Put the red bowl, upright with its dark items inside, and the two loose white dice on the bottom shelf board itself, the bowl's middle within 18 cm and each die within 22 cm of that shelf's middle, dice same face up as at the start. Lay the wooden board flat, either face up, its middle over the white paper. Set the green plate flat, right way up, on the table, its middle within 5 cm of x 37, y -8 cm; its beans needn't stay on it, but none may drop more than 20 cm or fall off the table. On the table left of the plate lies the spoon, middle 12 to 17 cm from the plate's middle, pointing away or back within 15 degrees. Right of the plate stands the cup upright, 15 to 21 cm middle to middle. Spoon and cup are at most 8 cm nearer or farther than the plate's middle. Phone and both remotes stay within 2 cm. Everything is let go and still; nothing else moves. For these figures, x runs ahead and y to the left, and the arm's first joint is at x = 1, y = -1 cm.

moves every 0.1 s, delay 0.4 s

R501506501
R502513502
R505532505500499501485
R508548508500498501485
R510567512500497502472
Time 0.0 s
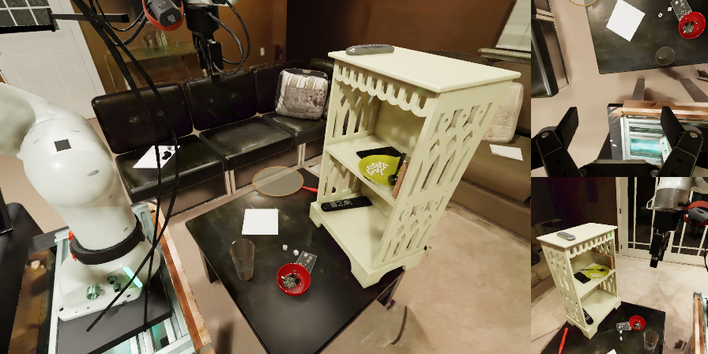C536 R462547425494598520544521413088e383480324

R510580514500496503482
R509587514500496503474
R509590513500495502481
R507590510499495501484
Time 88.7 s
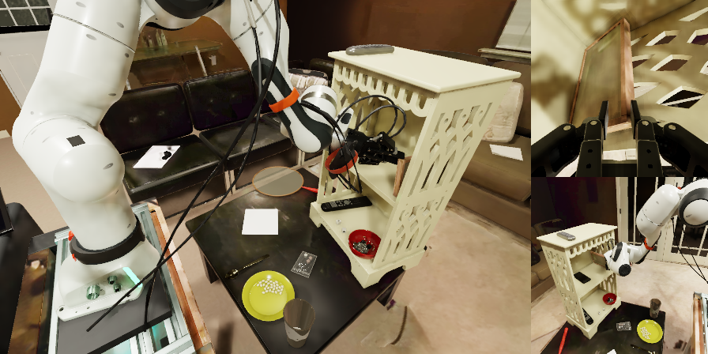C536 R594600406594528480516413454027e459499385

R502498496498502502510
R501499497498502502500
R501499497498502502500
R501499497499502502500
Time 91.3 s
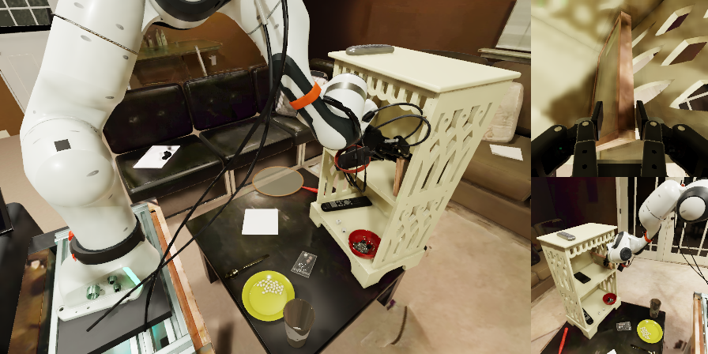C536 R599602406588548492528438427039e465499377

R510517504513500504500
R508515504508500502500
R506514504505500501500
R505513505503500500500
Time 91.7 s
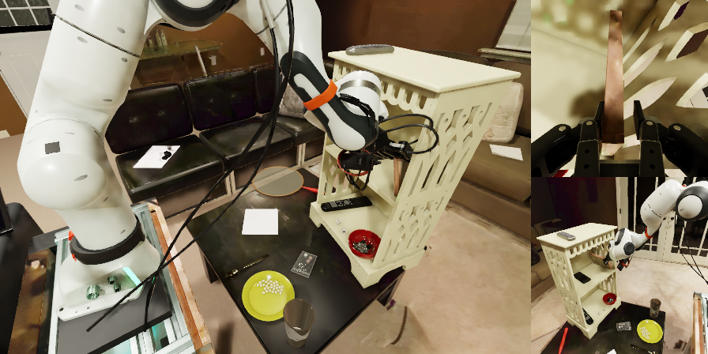C536 R600603406584554503531456416033e469500372

R504513505
R504512503502500500467
R504511502501500500467
R503508500501500500470
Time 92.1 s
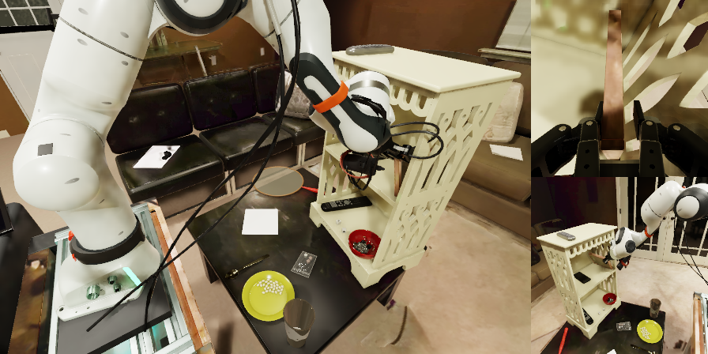C536 R601604406583555506532461414033e471501370

R502503500501500500479
R500502498501500500480
R500503498500501500480
R500503498500501500480
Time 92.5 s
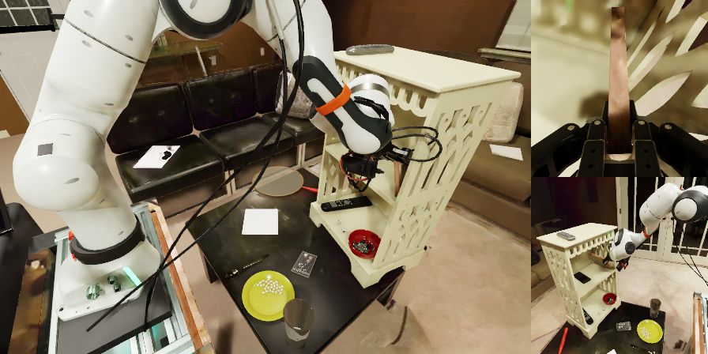C536 R602606407583555507532462413020e472503371

R499503498
R499499499
R499495500
R498491501
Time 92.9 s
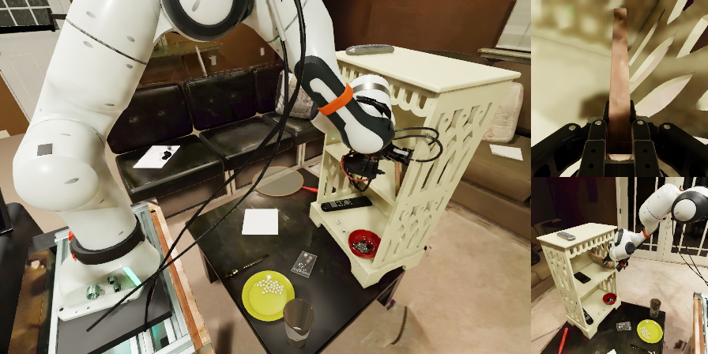C536 R602606407584554508533463413020e472503371

R498488502
R498488502
R498488501
R498488501
R498488501
R498488501
R498488501
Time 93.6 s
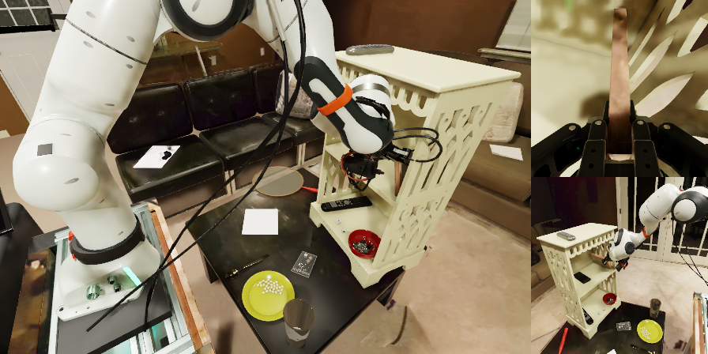C536 R602606408583555508532464412020e472503371

R498488501
R498489501
R498490501
R498492500
R497496500
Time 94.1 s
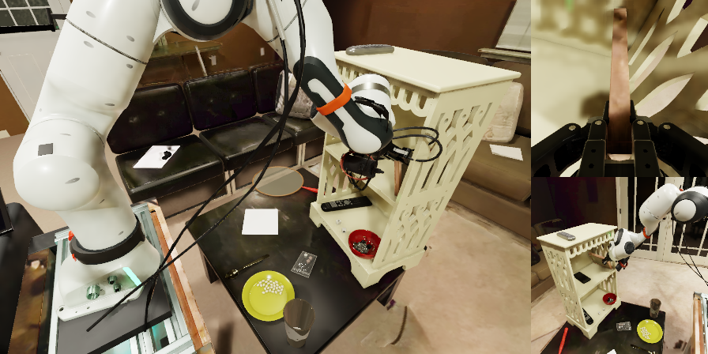C536 R602606408583555507532463413020e472503371

R497499499
R497501499
R498501499
hold
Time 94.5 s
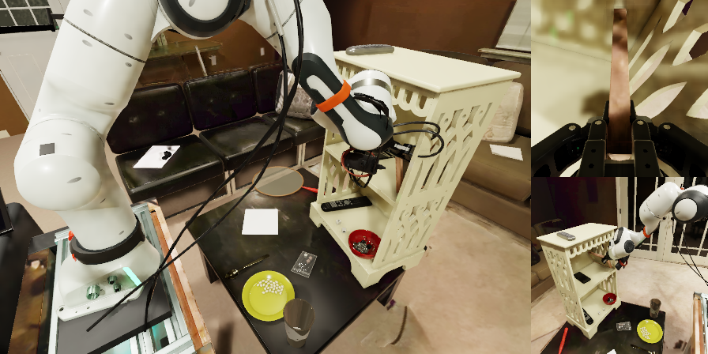C536 R603603408584554507532462413020e471502371

hold
hold
hold
R495499499
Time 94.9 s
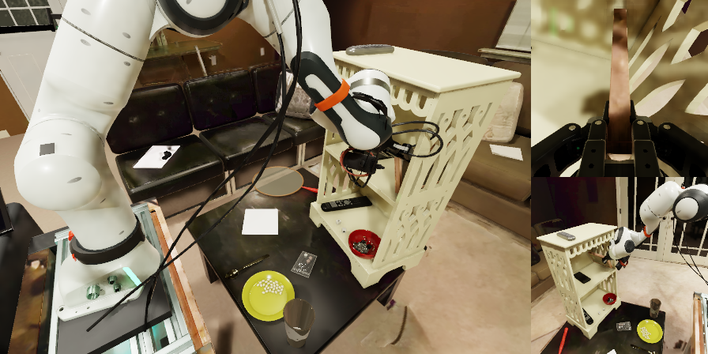C536 R602603408583555507532463413020e471502371

R489498497
R471496493
R456493489
R442490486
R433486485
R428484484
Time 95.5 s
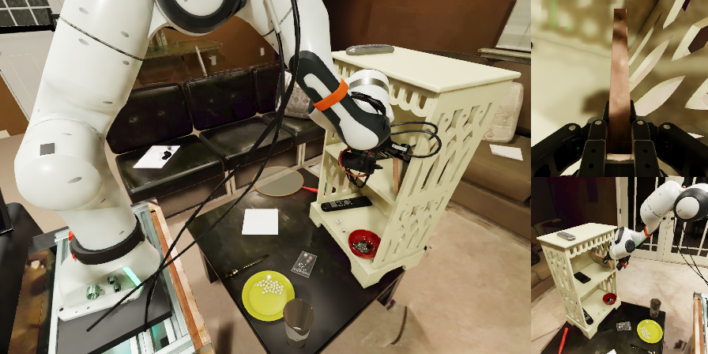C536 R600603407583556507532463413020e469500371

R426483483
R426482482502500497490
R427482482502500497490
R428481482502500497490
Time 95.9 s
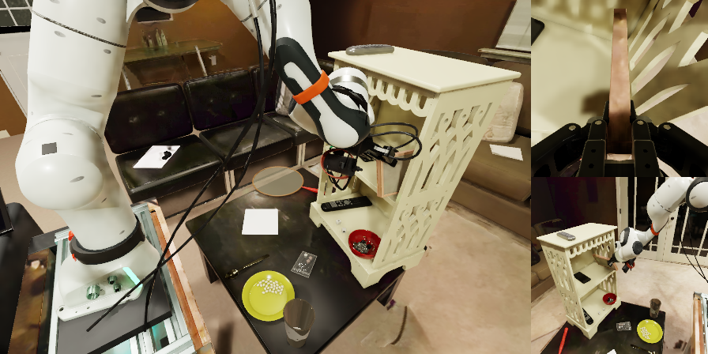C536 R582603404582557506533462414020e459490367

R429480483502500496490
R428482488502500495490
R426484492502500495490
R427493504502500495490
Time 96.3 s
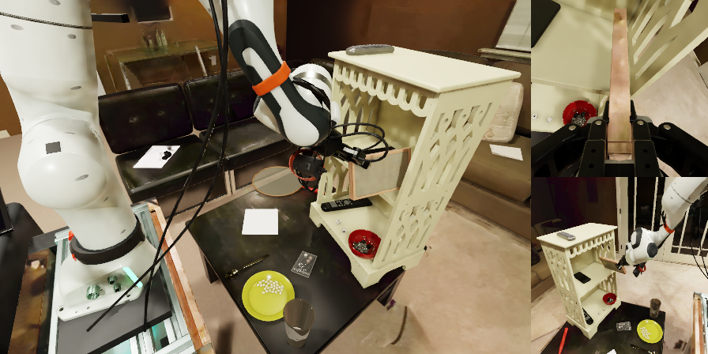C536 R561601399581558506533462414020e446480360

R430501513501500495490
R442515524498499494490
R454527532496497493490
R465540540494496493490
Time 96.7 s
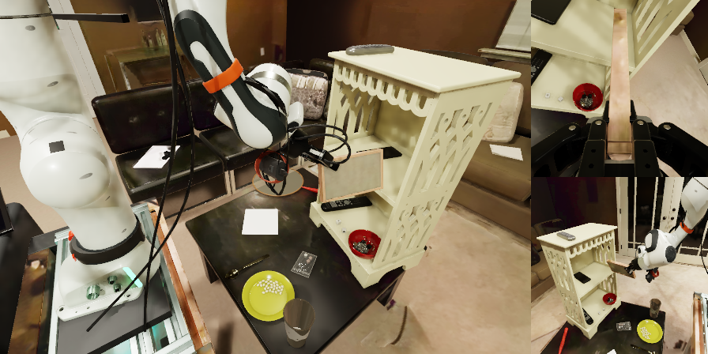C536 R538600397581558507534463413020e432474354

R471552546494496493490
R475562551494496493490
R475570555493495494490
R476574559493495494490
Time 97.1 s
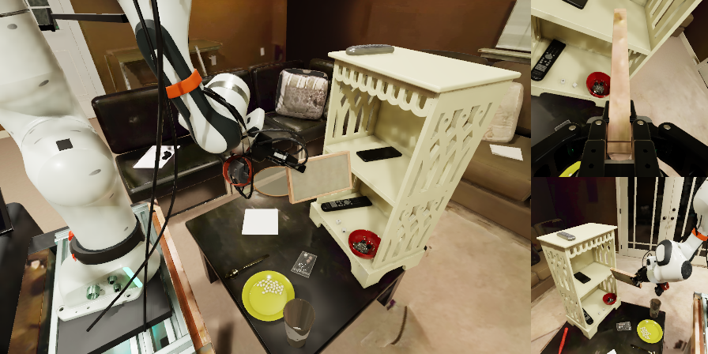C536 R519607404583555507535458416020e428474356

R477576562494495494490
R476578563494495494490
R475579562495496495490
R473580561495496495490
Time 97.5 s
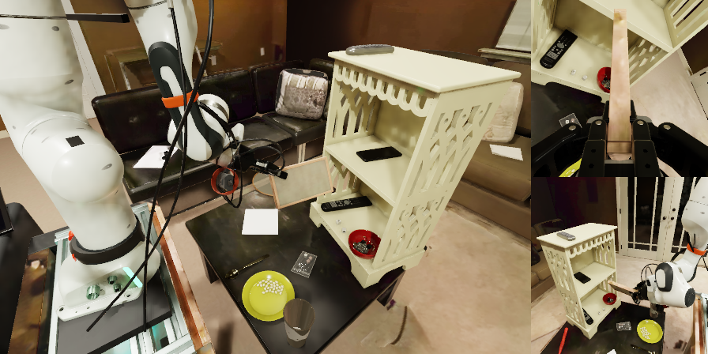C536 R510620414586551506536448422020e434479370

R472580560494496495490
R471580559494496494490
R471580558493496494490
R470580557492496493490
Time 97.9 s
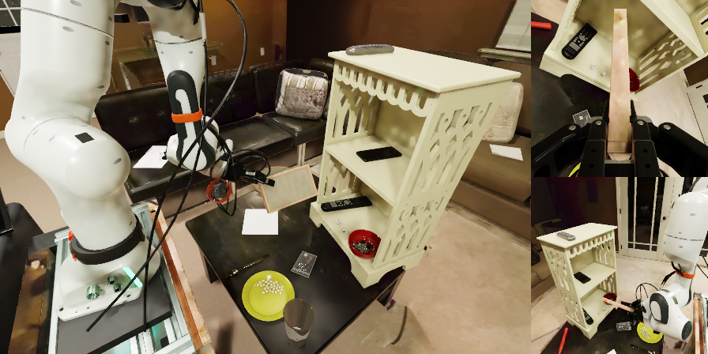C536 R501639428588547508539440430020e441493392

R470581557492496493490
R469580556492496493490
R469580554493497493490
R475581545494498494490
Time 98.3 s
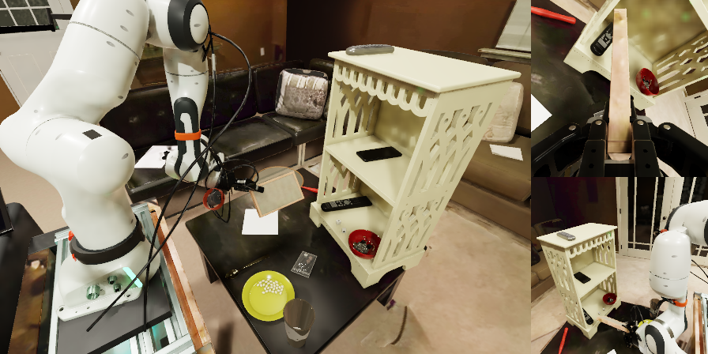C536 R490660445589544510540432439020e441516411

R480582537496499495490
R490580524498501496490
R497578514499502497490
R501569507500502497490
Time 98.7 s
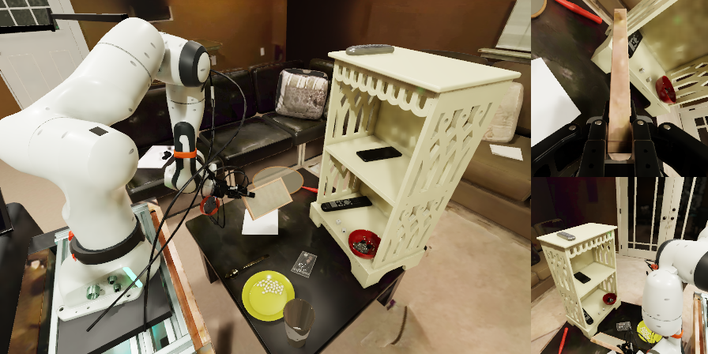C536 R481677459591541512540425447020e436535421

R503560504501502497490
R503546505502502497490
R502536506502501497490
R501524507503501497490
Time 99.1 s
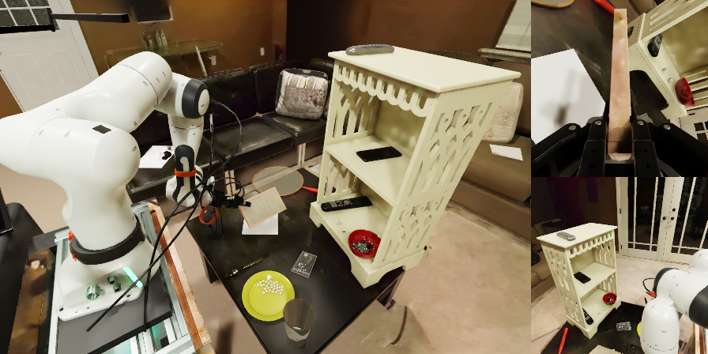C536 R477698465591540512540423451020e432557424

R501516506502500498490
R501510504502500498490
R501508503
R500507502
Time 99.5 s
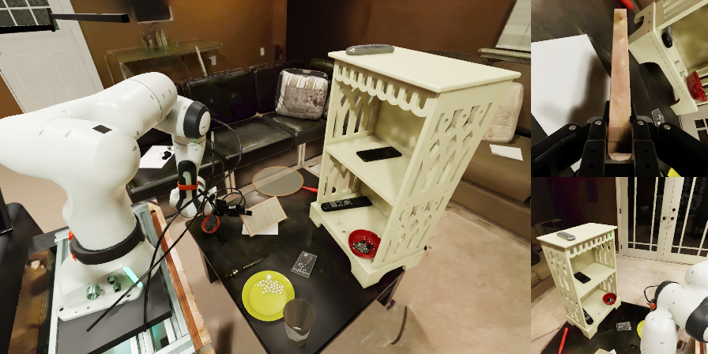C536 R477709465591539510539422451020e431569423

R500508501
R500507500
R500505500
R500503500
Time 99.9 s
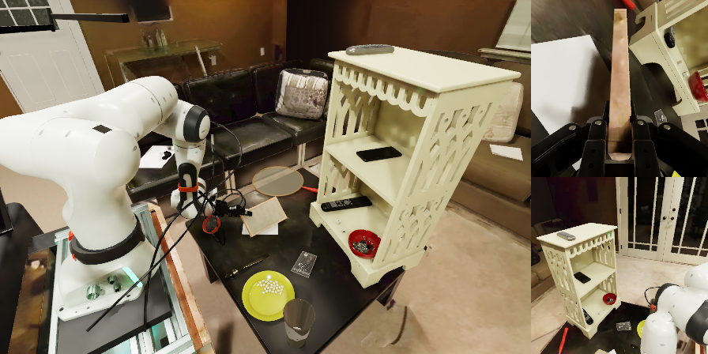C536 R478711466592539510538422451020e431572422

hold
hold
hold
hold
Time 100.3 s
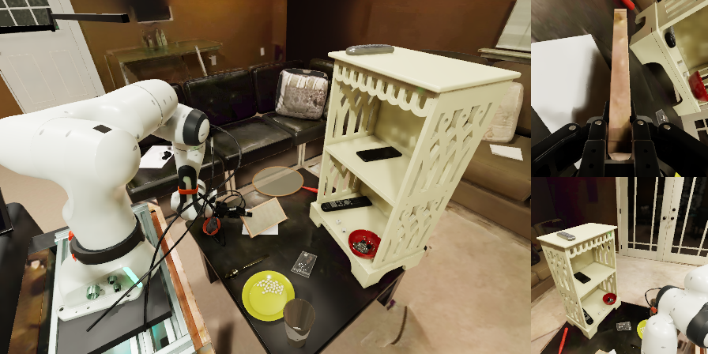C536 R477712466592537510537422450020e430574422

hold
R500501500501500501514
R500501500501500501506
R500501500501500501516
R500501500500500501510
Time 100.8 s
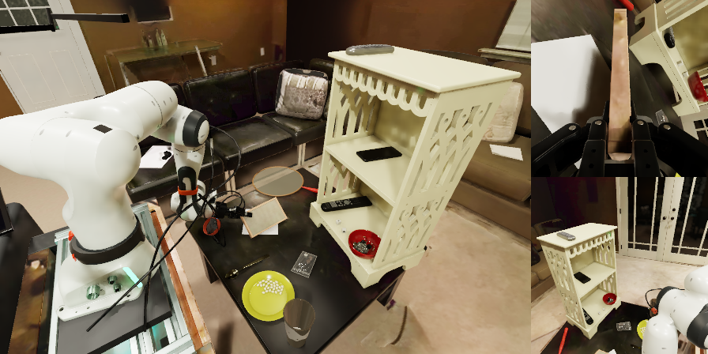C536 R478712466592537510537422450020e430575422

R499501500500500501521
R499502500500500501513
R499503500500500501525
R498504500499500501516e493502501
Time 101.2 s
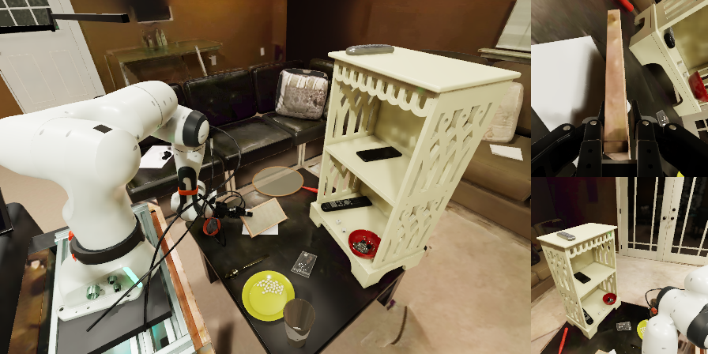C536 R478712466592536511537422449036e430575422

R498506501499500501526e492504500
R497506502500500501521
R497506502500501500525
R496506501500501500517
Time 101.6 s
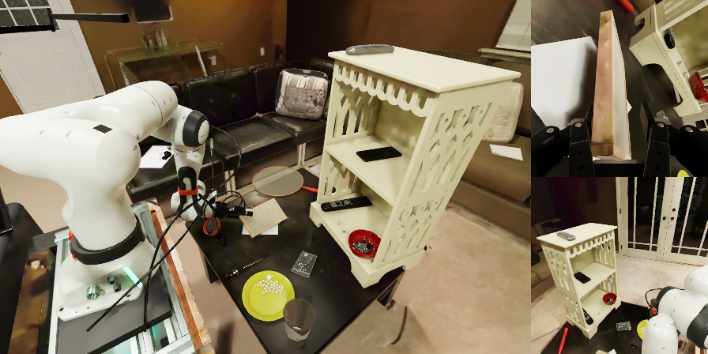C536 R478712466592537511537422449054e429575422

R496506501500501500510
R497505500
R494502504
R491500509
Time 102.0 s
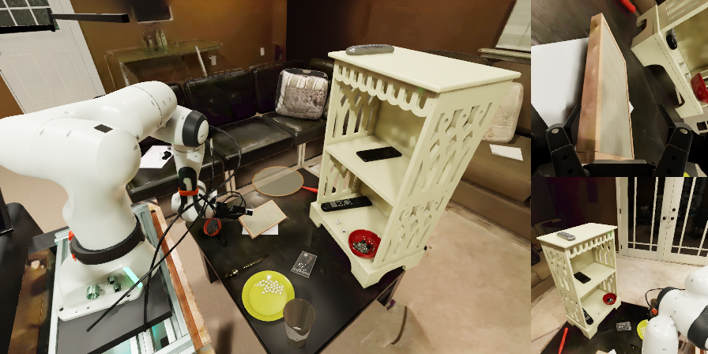C536 R478713467592537512538422450086e429576422

R486498515
R482497519
R479493520498502501500
R479491519497502501500e481498503
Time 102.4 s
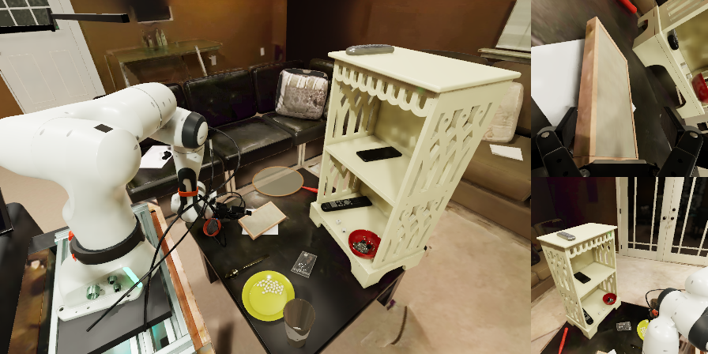C536 R477714468592537513538423449088e428577422

R484474513496503500500e486478508
R489458508496502500500
R494434503496501500500
R499414496496501500500
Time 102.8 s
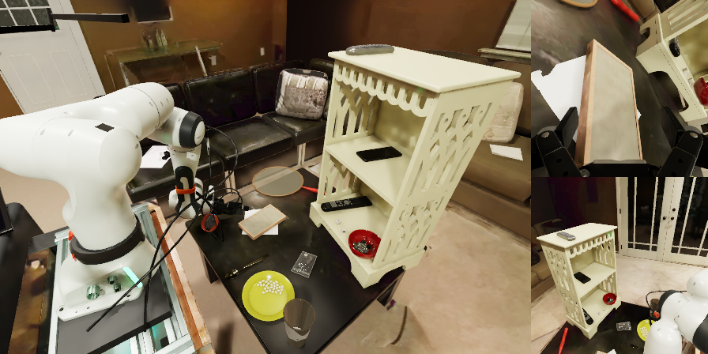C536 R473712474592537514538424448088e426576422

R503403486495501500500
R505399478495502500500
R506410472495502501500
R506422469495502501500
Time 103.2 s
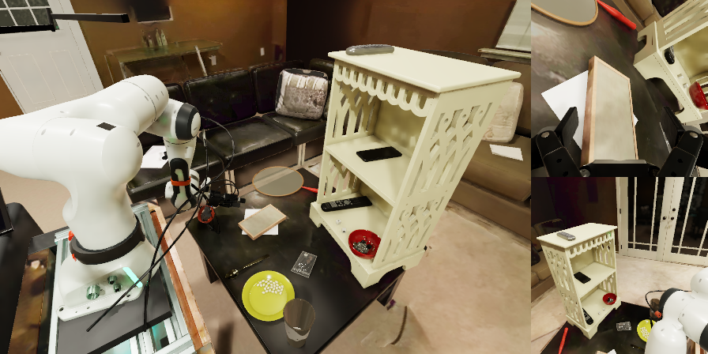C536 R470702480592536513538424447088e423568424

R504443471495501501500
R501459474496501501500
R498476479496502502500
R496487483496502502500
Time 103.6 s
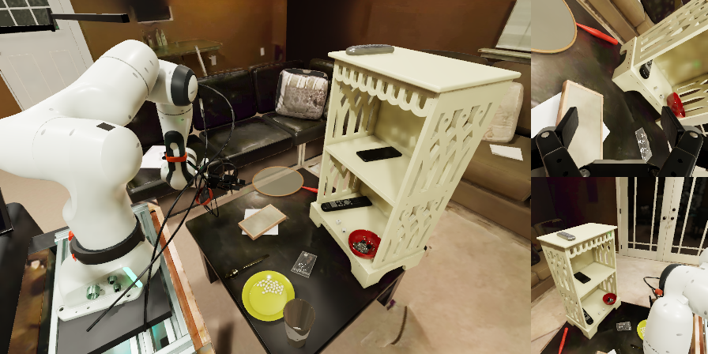C536 R472675480593535513537424447088e425544425

R496493486497502502500
R496496488497502502500
R496496490498502502500
R496495491498502502500
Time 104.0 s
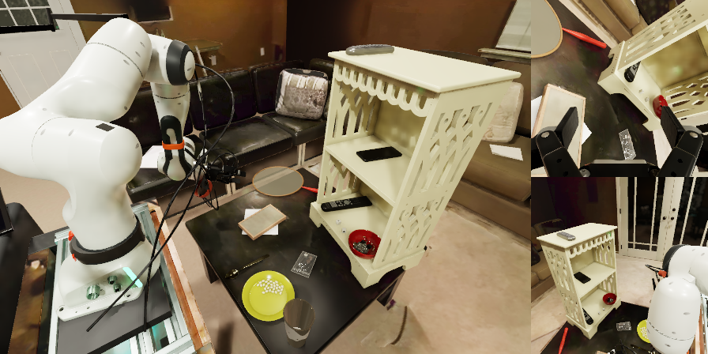C536 R474666476593535513537423448088e426533423

R497495493498502502500
R498496496
R500498498
hold
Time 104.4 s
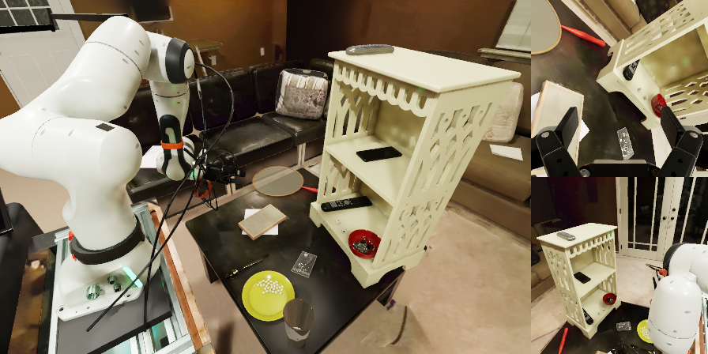C536 R473666475593535513537422449088e426531423

hold
R500503500
R499503501
R499502501
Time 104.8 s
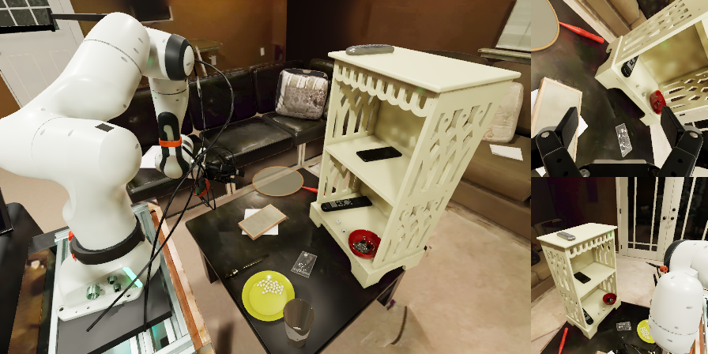C536 R472664473592537511537422449088e427530422

R500502501
hold
hold
hold
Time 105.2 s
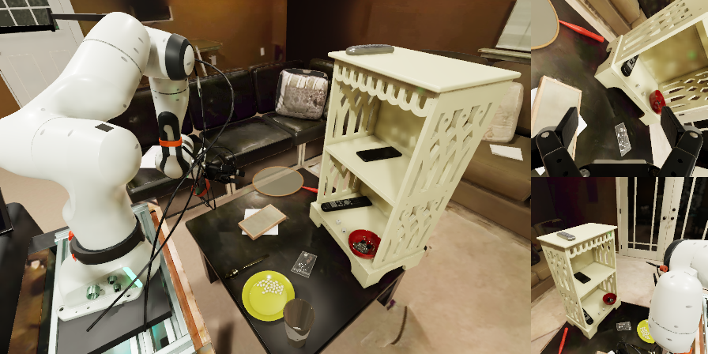C536 R472664473592537511537422450088e427529422

hold
hold
hold
hold
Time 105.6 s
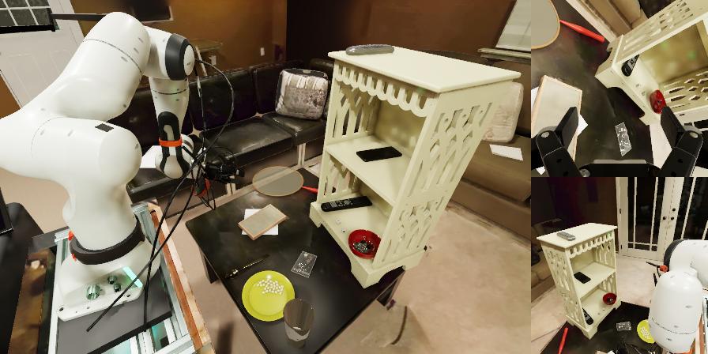C536 R472664473592537511537422450088e427529422

hold
hold
hold
hold
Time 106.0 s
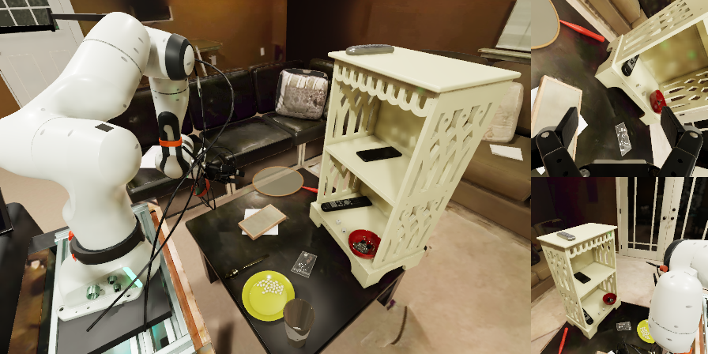C536 R472664473592537511537422450088e427529422

hold
hold
hold
hold
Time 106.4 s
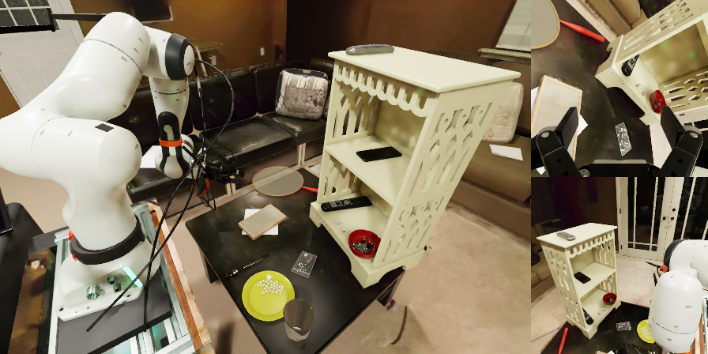C536 R472664473592537511537422450088e427529422

done
